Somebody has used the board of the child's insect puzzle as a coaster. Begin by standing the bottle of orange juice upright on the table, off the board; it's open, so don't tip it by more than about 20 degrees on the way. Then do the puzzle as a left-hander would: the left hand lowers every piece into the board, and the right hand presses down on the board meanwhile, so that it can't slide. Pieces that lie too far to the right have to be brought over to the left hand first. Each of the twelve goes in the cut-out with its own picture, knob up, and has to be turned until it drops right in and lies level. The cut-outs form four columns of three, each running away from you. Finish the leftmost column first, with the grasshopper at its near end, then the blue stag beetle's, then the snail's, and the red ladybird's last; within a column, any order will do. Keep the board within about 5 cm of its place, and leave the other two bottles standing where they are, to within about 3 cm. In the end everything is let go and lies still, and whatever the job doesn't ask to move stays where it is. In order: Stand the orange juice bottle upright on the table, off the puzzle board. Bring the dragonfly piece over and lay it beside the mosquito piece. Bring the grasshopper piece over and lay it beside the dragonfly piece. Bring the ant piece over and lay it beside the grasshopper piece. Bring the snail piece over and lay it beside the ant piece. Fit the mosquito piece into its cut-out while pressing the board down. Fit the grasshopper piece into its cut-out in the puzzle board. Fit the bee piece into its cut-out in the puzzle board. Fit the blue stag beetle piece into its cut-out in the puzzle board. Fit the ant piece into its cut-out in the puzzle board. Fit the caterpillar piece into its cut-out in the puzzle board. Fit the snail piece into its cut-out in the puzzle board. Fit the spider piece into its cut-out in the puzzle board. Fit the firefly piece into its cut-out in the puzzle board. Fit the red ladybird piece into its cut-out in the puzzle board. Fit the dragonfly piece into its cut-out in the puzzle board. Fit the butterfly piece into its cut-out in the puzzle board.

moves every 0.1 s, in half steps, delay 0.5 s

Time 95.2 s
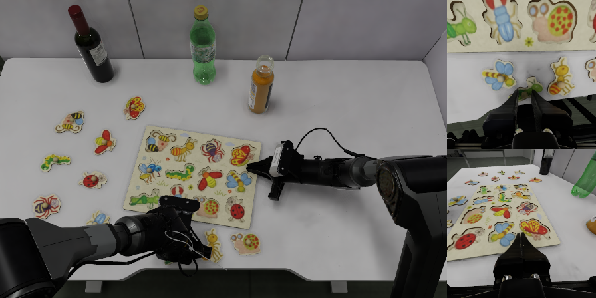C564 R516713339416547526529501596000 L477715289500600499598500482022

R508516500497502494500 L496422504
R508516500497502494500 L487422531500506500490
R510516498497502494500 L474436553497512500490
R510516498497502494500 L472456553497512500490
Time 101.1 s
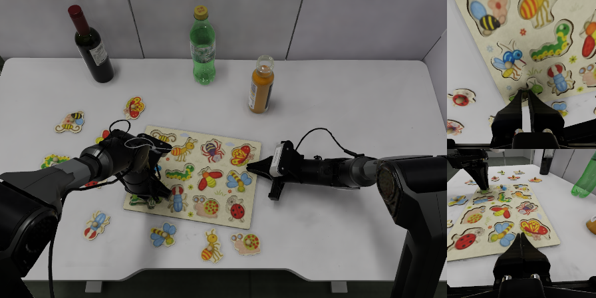C564 R516713339416547526529501596000 L456713321498600497590500457011

R508516500497502494500 L496508493
R510516498497502494500 L496508493
R510516498497502494500 L496508493
R508516500497502494500 L497508494
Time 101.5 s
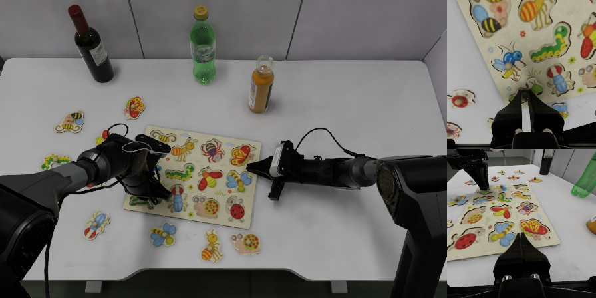C564 R516713339416547526529501596000 L456713322500600500590500457011

R508516500497502494500 L497506494
R510516498497502494500 L497506494
R510516498497502494500 L497506494
R508516500497502494500 L496506496
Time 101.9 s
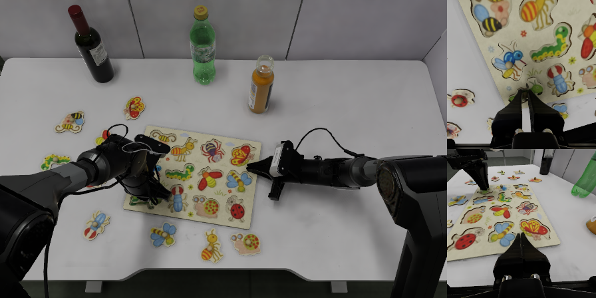C564 R516713339416547526529501596000 L456713322500600500591500458011

R508516500497502494500 L497506494
R508516500497502494500 L497506494
R510516498497502494500 L497506494
R510516498497502494500 L497506494
R508516500497502494500 L497506494
R508516500497502494500 L497500497
R510516498497502494500 L500496500
R510516498497502494500 L500490500
R508516500497502494500 L500486500
R508516500497502494500 L501482501
R510516498497502494500 L501478501
R510516498497502494500 L501476493492500503490
R510516498497502494500 L501474487486502506490
R510516498497502494500 L504472487485502507490
R508516500497502494500 L507476487485502507490
R510516498497502494500 L507482490487500507490
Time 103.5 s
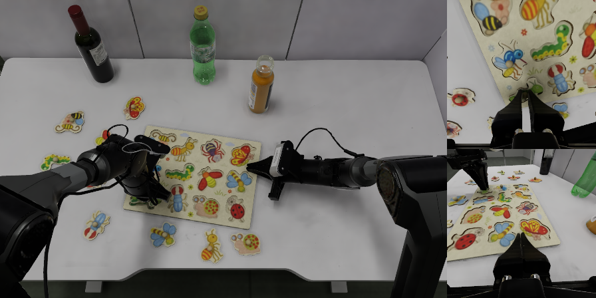C564 R516713339416547526529501596000 L456713321499600499591501458011

R510516498497502494500 L506486497493500504490
R510516498497502494500 L504488504
R508516500497502494500 L503494511
R508516500497502494500 L503500514
